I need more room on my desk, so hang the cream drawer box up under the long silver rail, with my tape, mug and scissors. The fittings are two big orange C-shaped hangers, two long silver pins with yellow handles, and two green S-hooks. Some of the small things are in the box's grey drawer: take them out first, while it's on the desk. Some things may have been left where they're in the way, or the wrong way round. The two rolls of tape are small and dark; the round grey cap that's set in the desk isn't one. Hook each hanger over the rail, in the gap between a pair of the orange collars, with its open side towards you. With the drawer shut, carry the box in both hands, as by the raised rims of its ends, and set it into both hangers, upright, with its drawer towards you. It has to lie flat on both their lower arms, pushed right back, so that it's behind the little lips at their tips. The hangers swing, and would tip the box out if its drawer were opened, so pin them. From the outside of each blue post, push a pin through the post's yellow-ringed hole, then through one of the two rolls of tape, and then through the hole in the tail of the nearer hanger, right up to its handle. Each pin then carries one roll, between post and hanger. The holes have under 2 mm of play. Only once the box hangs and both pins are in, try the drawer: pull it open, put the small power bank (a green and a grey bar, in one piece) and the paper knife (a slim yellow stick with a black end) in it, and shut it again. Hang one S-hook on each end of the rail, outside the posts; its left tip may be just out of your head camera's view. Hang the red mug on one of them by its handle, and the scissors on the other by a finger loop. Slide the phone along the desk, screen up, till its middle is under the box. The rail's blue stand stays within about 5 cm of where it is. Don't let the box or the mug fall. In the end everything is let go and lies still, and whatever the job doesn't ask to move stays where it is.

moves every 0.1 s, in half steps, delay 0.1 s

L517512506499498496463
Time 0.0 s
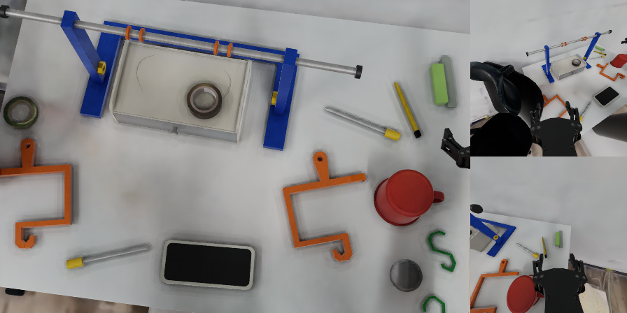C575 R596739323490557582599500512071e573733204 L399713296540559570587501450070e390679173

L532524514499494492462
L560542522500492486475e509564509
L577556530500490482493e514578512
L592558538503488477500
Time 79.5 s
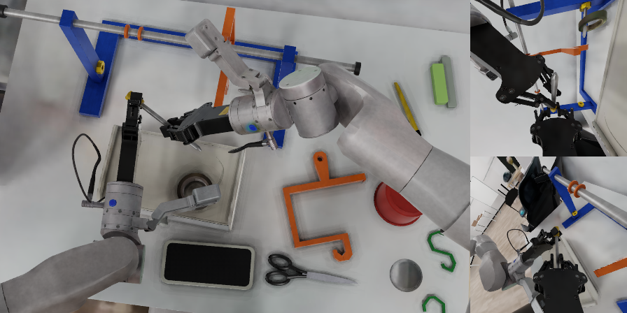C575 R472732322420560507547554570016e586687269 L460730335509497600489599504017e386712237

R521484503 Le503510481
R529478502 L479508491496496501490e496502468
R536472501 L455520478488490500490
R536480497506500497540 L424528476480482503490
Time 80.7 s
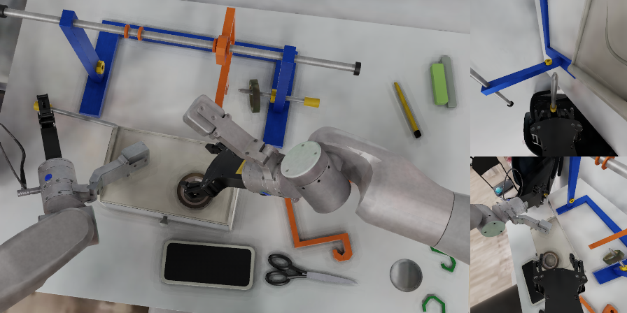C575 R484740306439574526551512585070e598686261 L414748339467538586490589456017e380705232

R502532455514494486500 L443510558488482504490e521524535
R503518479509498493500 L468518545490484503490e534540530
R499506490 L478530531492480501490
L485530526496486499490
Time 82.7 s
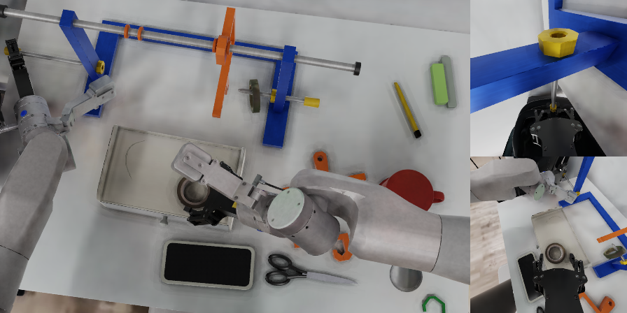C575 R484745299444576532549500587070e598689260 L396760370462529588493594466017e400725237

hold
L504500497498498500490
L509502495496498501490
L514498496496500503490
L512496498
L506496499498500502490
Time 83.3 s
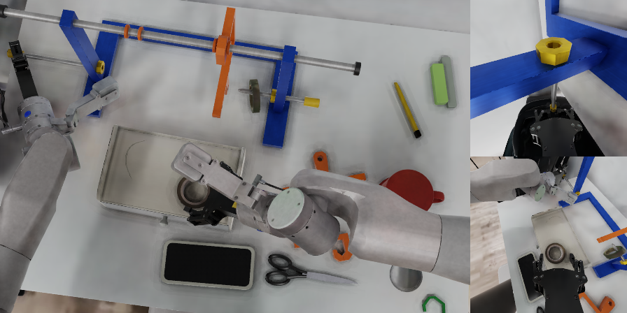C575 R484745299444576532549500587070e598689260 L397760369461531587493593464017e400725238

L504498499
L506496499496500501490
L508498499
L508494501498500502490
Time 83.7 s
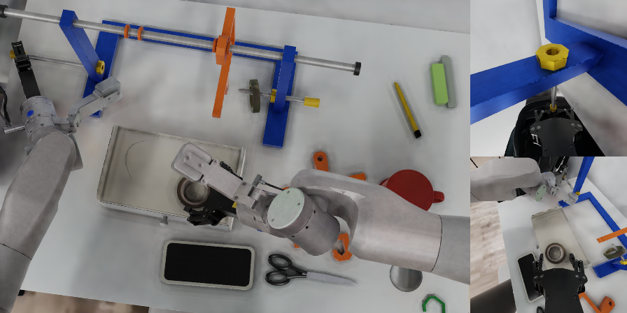C575 R484745299444576532549500587070e598689260 L398760368461533586493592461017e400725238

L508498499
L510498499496500501490
L510500499
L510498501496502501490
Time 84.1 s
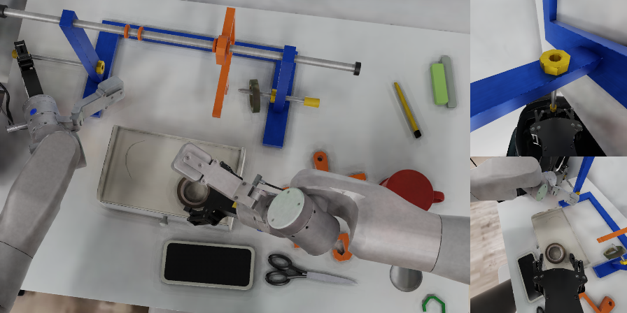C575 R484745299444576532549500587070e598689260 L399760368460534585493591460017e400724239

L510500499
L512500498496500503490
L506500499
L504500499
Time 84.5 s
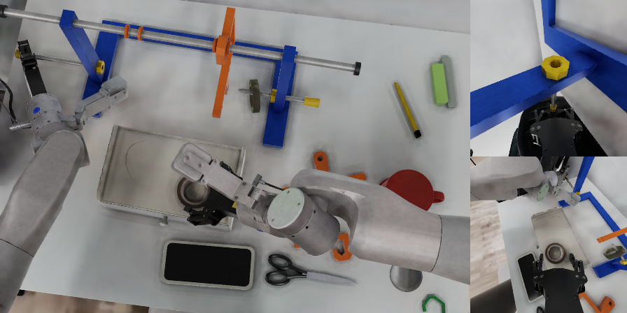C575 R484745299444576532549500587070e598689260 L401760368460536584492590458017e400724240

hold
hold
L512500498
L524500495
L528502496498500498490
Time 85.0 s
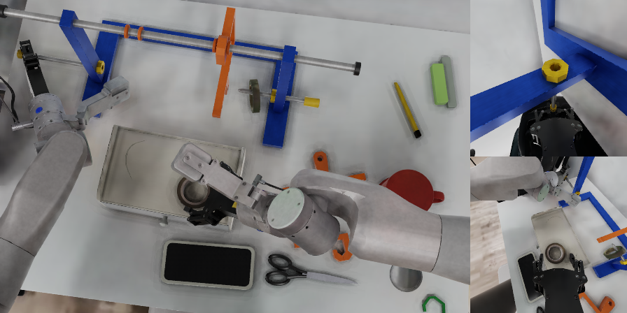C575 R484745299444576532549500587070e598689260 L402760368459536584491590457017e400724241

L526502496
L524500497498502500490
L522500497
L520500497
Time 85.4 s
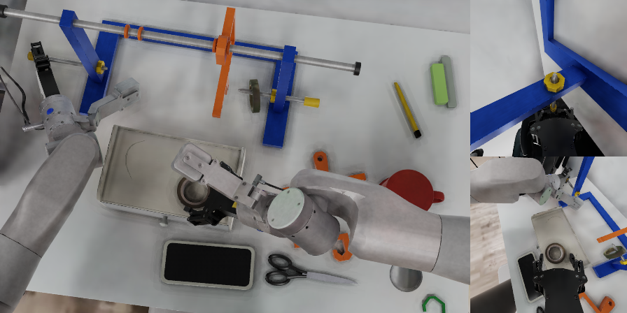C575 R484745299444576532549500587070e598689260 L407760367460537584491589456017e401724241

L516500498498500500490
L514500498
L514500498e514510498
L516500498e518512496
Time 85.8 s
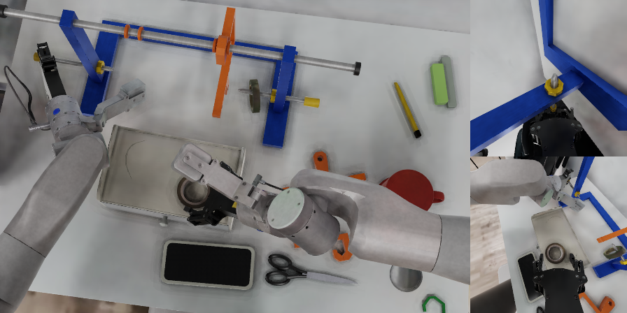C575 R484745299444576532549500587070e598689260 L410760367460538583491589455017e401725242

L514504496498500498490
L512502496
L512500498
L512502498
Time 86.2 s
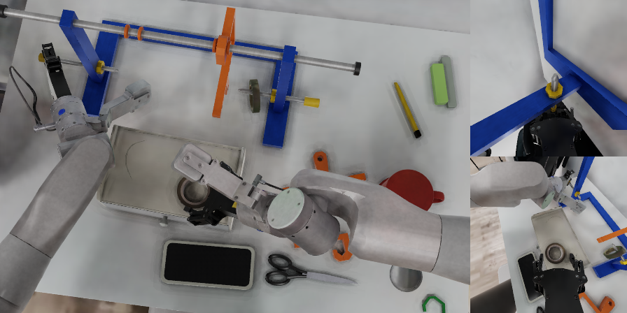C575 R484745299444576532549500587070e598689260 L412760366460539583491589455017e403726242

L510502499
L510500497e514510496
L510500497498500500490e516510496
L510502497
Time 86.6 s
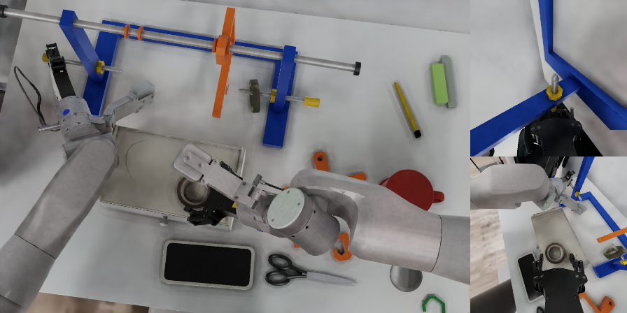C575 R484745299444576532549500587070e598689260 L414760366460539583491588454017e405727242

L508502499
L510502499
L510500499
L510502499498500500490
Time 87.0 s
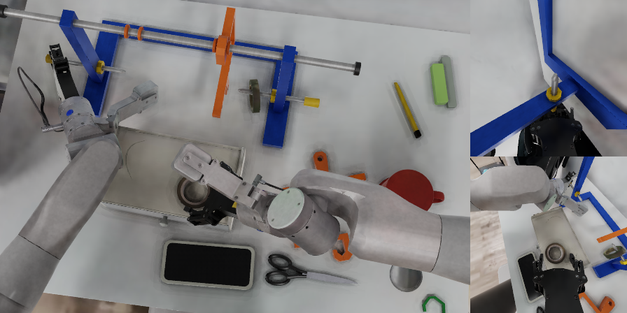C575 R484745299444576532549500587070e598689260 L415760366460539583491588454017e406728242

L510502499
L508502499e514510496
L508502499e513510494
L506502497
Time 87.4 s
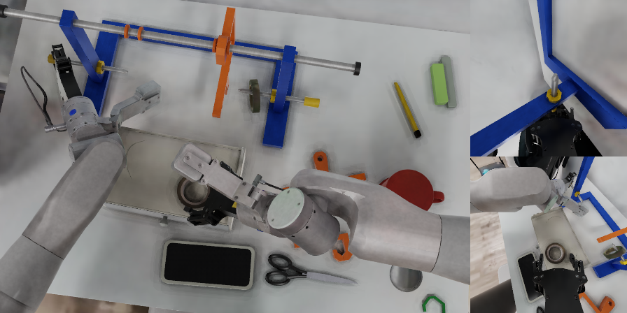C575 R484745299444576532549500587070e598689260 L416760365459539582491588453017e407729242

hold
hold
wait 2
R494512503
R489526506
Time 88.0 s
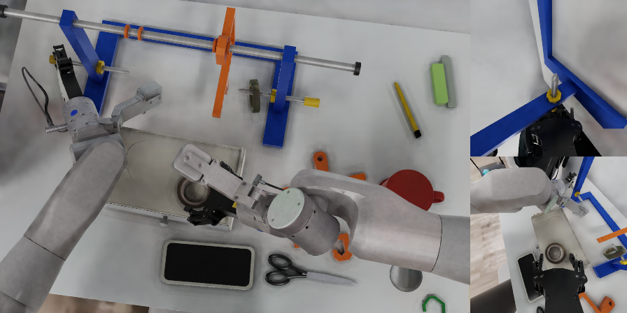C575 R485746300444576532549499587070e598689260 L417760365460540582491588453017e408729241

R482530502
R482530502
R486522500
R490514499
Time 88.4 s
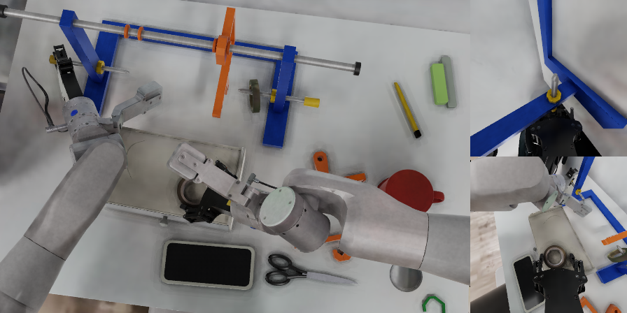C575 R482751301444576533550499587070e595691261 L417760365460540582491588453017e408729241

R492510499
R492508499
R494506497498500500460
R496502499498500500460
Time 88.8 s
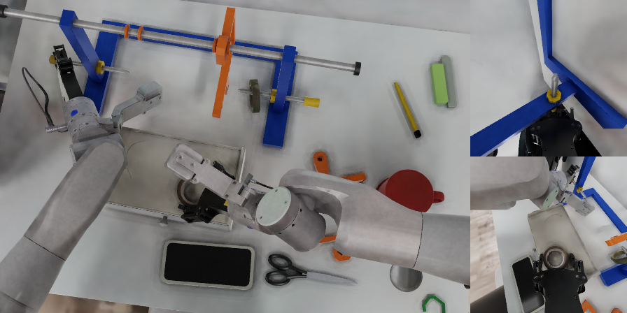C575 R481754301444577532550499587065e594692261 L417760365460540582491588453017e408729241

R498500498500500500460
R498500498500500500460
R498500498500500500460
R497500496
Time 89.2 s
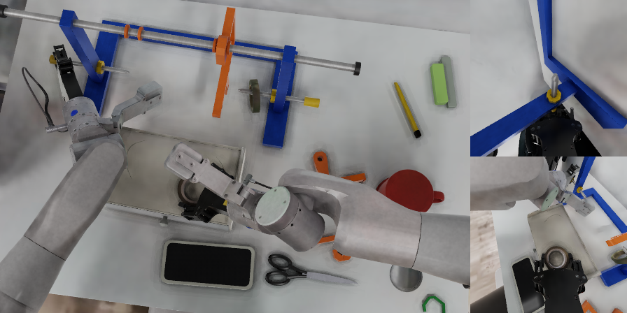C575 R481754302444577533550499587061e594692262 L417760365460540582491588453017e408729241

R497500496
R497500496
R497500496
R497500496
R497500496
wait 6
R500476500 L500500500500500500514
R500452500 L500500500500500500514
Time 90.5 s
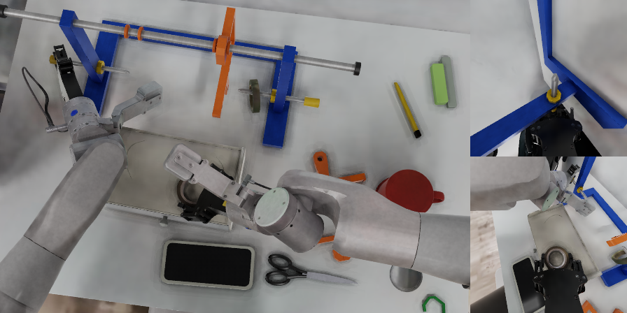C575 R481753301445577532550500587061e594692262 L417760365460540582491588453017e408729241

R500440512505500505490 L503496494500500500511
R501446520509500509490 L506492487
R505462534519498520490 L508488483
R504470546529496532490 L506490483
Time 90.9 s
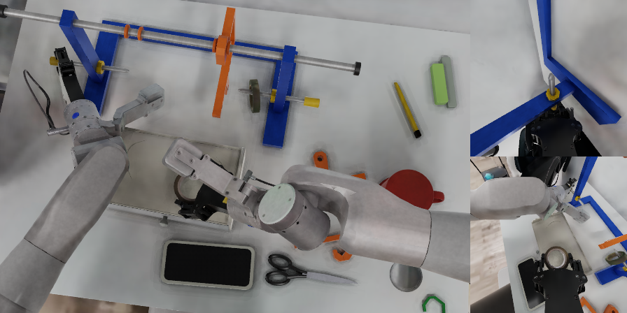C575 R480743302440572534548499587061e596690261 L418759363460540582491588453029e407729240

R515482552534498540490e549522443 L511484474e503508479
R518484556539498545490e538536440 L515480464e504508471
R520490558537500545490 L509478466494502489510
R520492556534498544490 L498474472489502481510
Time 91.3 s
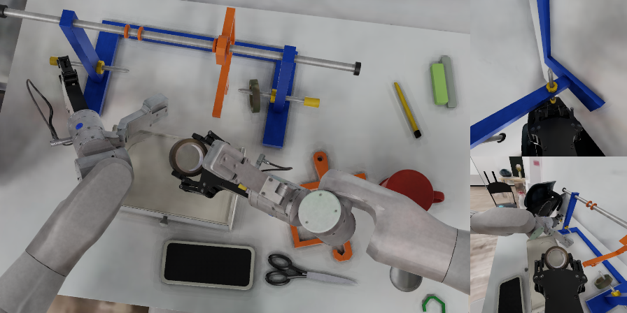C575 R479735313420537547546489588061e603694252 L421757357461542582492587452031e407730236

R516496546527498533490 L490472489497500490507
R513500539521500523490 L496486499
R503496520512500514490
R503504510e495514495
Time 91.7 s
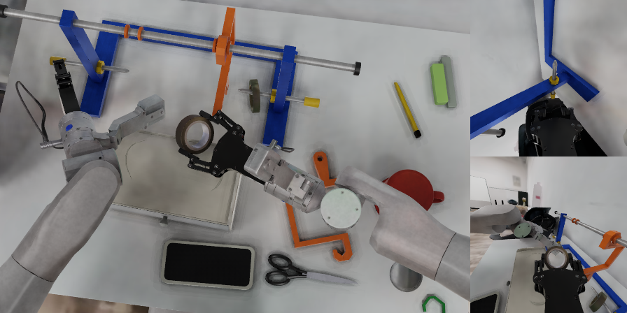C575 R482733321414509550548484586061e602700248 L420754355464547581497586449039e404728235

R501498504
R503498506
R503498504
R503498504
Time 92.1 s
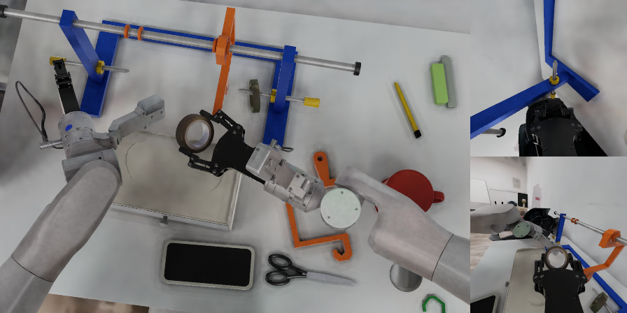C575 R482734321414507550548484586061e601702248 L420753355464547581497586449039e403728234

R503498504
R503498504
R503498504
R503498504
R503498504 L494482489489504477500
L491466477478508457500
L489442475479506452500e470480488
L498450470479506448500e479484493
L506454471482504446500
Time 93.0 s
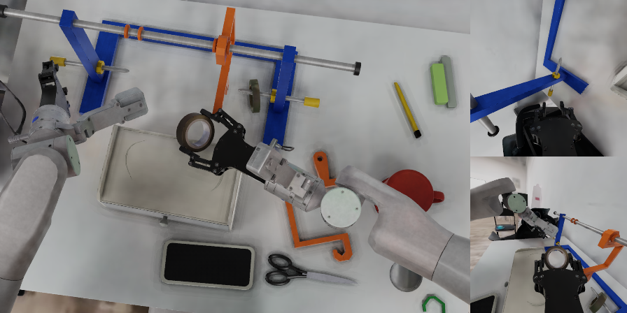C575 R482733322414507550548484586061e601702248 L421748349487568572520573435039e398725233

L508456471483500448500
L520460467482498444500e483488496
L524460468484498444500e481486493
L522468467484496446500
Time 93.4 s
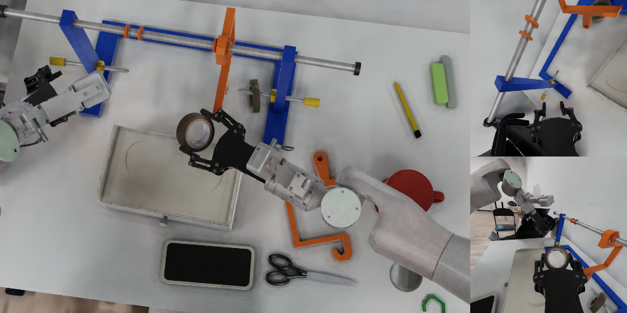C575 R482733322414507550548484586061e601702248 L427739342520576562545549425039e396723232

L532474465482494444500
L543478464480492442500e506508485
L548476465480490444500e503506481
L547484463479488448500
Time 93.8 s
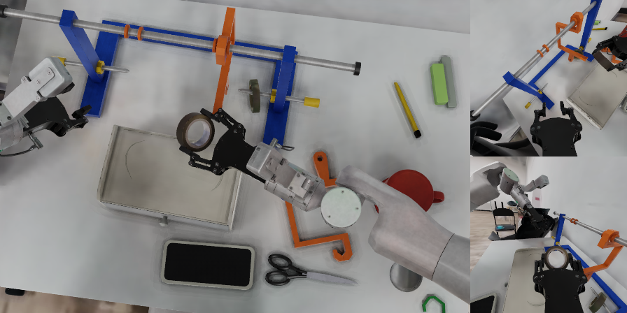C575 R482733322414507550548484586061e601702248 L436733334549569553562515423039e398725230

L559484462476486447500
L569484460472486445500e535526475
L573484460473486447500e537524473
L575492457469484454500
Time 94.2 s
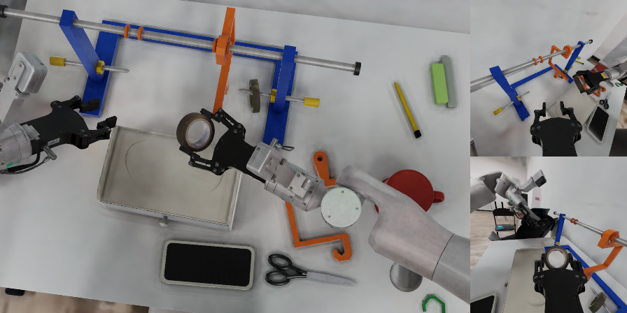C575 R482733322414507550548484586061e601702248 L449729326569554548568475431039e403729226

L583492458467484452500
L577504459465488463500e449464451
L583508456461486465500e468476458
L581512457461488469500e491492465
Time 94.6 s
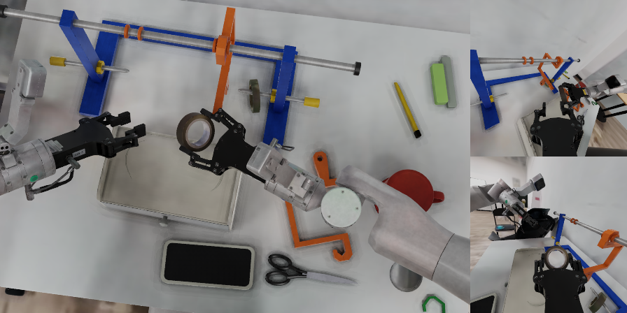C575 R482733322414507550548484586061e601702248 L461726321578541547563448442039e403729219

L571514460466490474500e508502473
L545512472480496485500
L514508488495500497500
L500502500
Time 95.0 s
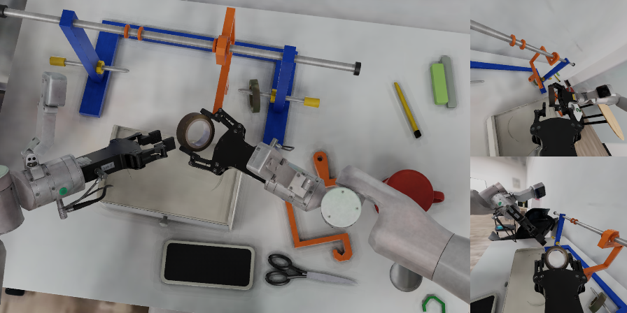C575 R482733322414507550548484586061e601702248 L472727315581538544557431455039e403728215

hold
hold
L513506508
L526512515
L531512518500498500500e484492516
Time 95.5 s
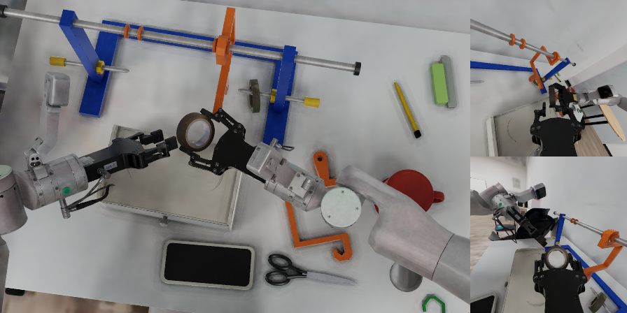C575 R482733322414507550548484586061e601702248 L473728316581538545557431455039e403728216

L528512516e472484518
L519514507
L515508506
L511504507e469478512
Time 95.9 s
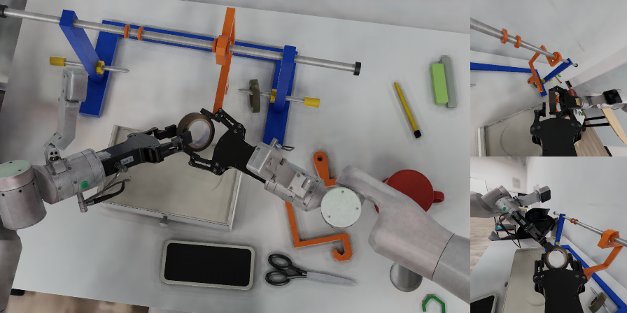C575 R482733322414507550548484586061e601702248 L478730319580539545558431456039e400727219

L509504507e459470514
L502512500501502504461
L502506500500500502461
L500502500500500500475
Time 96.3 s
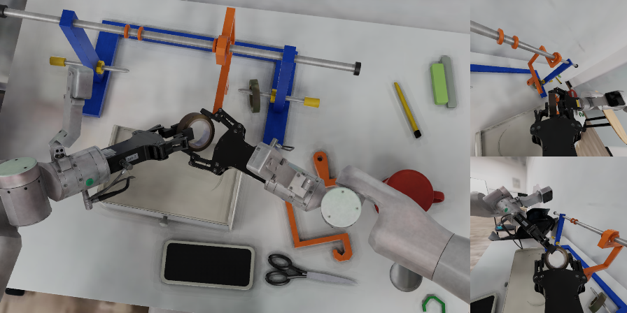C575 R482733322414507550548484586061e601702248 L479730320580538546558432455022e396724221

L500502500498500498484
L502502500498500498483
L502502498500500500483
L502500500
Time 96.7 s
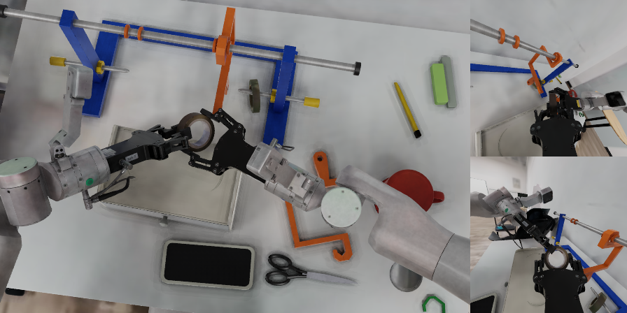C575 R482733322414507550548484586061e601702248 L479731320580538546558432456018e396724221

L500502500
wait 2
R500500500500500500514
R500500500500500500509
R500500500500500500507
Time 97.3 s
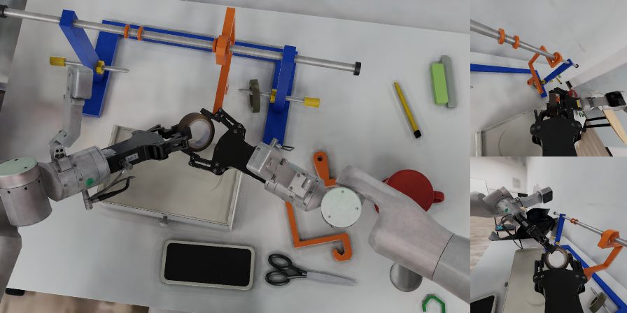C575 R482733322414507550548484586065e601702248 L479731320580538546558432455018e396724220

hold
hold
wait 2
R507500495
R517498490
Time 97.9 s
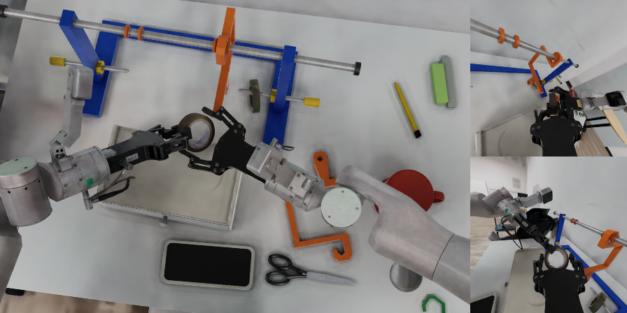C575 R482733322414507550548484586069e602701247 L479731320580538546558432455018e395723221

R520498485 Le476480505
R518500483 Le471474506
R527500476 L489514512503496510490
R538498470 L481522525506490515490
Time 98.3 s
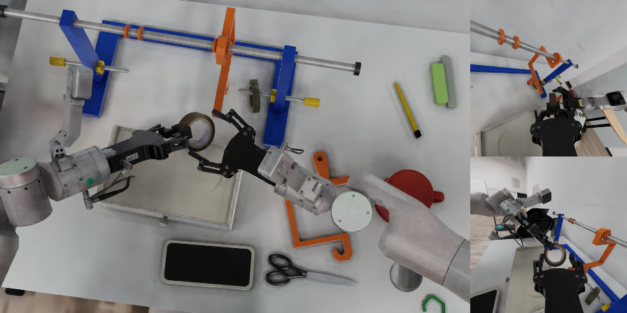C575 R487733320414507550549483586069e605700245 L479731321580539547559432455018e392721221

R543510474497496490466 L468530545511482525490
R539518478494492483466 L458538560517476532490
R546528484492486469477 L453544571519474536490
R554540484488480455494e527454492 L450550576519472538490
